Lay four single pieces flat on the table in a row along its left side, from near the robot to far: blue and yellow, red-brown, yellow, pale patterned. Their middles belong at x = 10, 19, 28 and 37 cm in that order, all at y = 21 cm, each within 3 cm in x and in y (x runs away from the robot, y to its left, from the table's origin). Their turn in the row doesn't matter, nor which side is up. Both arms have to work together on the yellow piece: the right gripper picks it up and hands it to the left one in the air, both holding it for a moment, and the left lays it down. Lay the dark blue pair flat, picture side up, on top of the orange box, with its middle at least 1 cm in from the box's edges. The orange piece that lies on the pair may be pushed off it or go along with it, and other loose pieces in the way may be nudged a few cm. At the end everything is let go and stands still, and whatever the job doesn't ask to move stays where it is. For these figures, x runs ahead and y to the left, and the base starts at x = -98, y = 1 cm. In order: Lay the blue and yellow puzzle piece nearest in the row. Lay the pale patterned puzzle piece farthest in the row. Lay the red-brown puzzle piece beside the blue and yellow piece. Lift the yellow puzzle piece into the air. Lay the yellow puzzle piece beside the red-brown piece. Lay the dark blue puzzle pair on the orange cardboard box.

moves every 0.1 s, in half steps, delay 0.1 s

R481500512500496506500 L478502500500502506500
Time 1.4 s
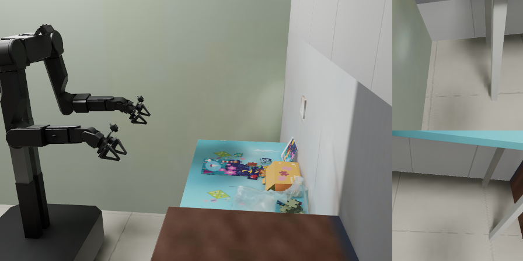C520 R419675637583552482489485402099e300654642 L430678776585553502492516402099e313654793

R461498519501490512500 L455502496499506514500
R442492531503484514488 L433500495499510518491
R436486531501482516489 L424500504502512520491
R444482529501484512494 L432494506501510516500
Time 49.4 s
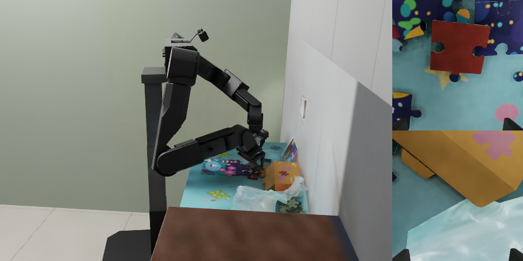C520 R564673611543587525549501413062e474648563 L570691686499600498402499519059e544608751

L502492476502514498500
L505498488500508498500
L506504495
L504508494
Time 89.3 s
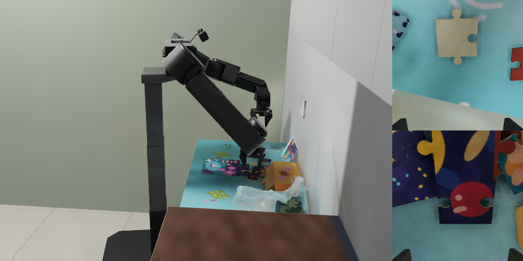C520 R564694643500600500594500465061e554618570 L588678742500600499402500481059e529596773

hold
R504516500
R508528499
R508532495496500502500
R507534493
R502532496
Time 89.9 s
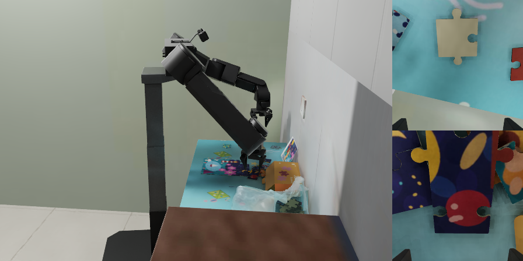C520 R565697643500600501594500465061e554619571 L588678742500600499402500481059e529596773

R500530494
R498526494e503500508
R495526494e503502508
R497524494
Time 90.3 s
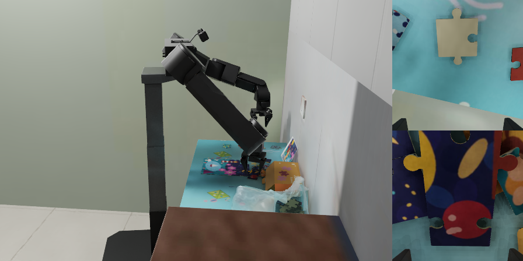C520 R564700643499600500594501466061e555619572 L588678742500600499402500481059e529596773

R508520495
R506522495
R504518494
R500514496
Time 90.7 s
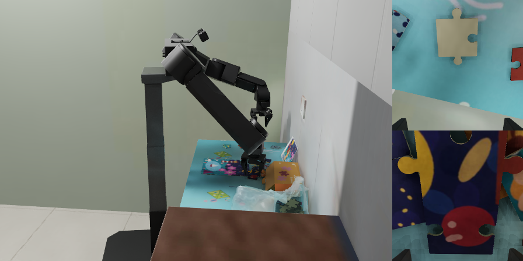C520 R565702643500600501594501465061e555619573 L588678742500600499402500481059e529596773

R500512496
R498512496
R500510494
R498510496
R498510496
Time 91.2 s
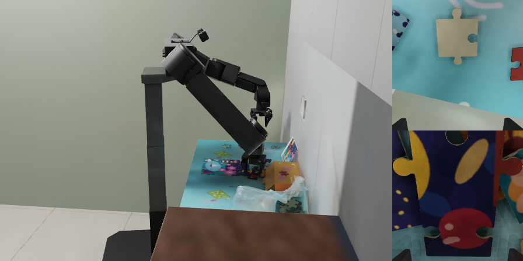C520 R566702643500600500594500465061e555619573 L588678742500600499402500481059e529596773

R496508498
R494506498
R496504500
hold
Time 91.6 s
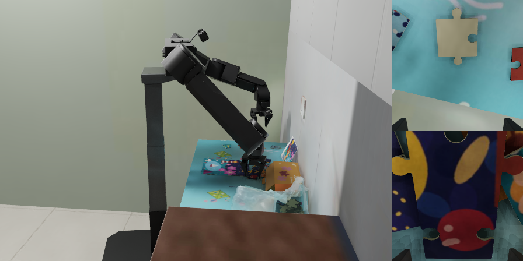C520 R565703643499600500593501464061e555620574 L588678742500600499402500481059e529596773

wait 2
R498506500
R498512500
R496514500
R498512498
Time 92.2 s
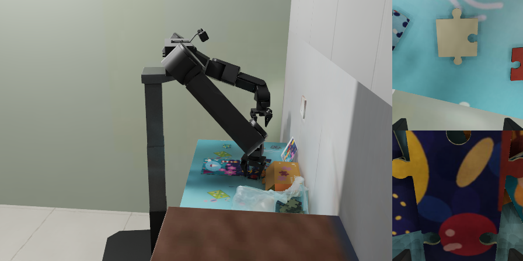C520 R565705643499600500593501465061e554620574 L588678742500600499402500481059e529596773

R500506498
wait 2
R500502500
R500502500500498500495
R500502500500498500495
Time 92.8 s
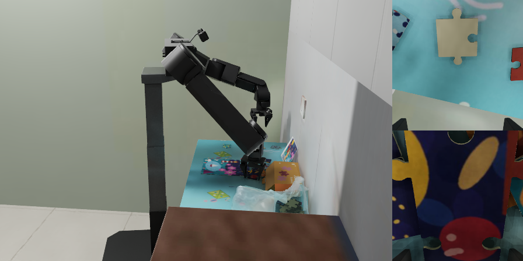C520 R565706643499600500594500465059e554621574 L588678742500600499402500481059e529596773

R500502500500500500495
R496502502500500500495
R496502502500498500495
R496502502500498500495
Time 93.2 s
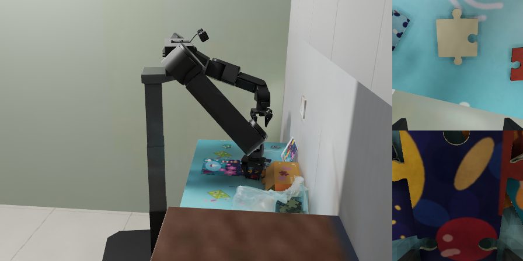C520 R565706643500600500594500465052e554621574 L588678742500600499402500481059e529596773

R496502500500500500495
R496502500500500500495
R496502498500500502495
R498502498500500502495
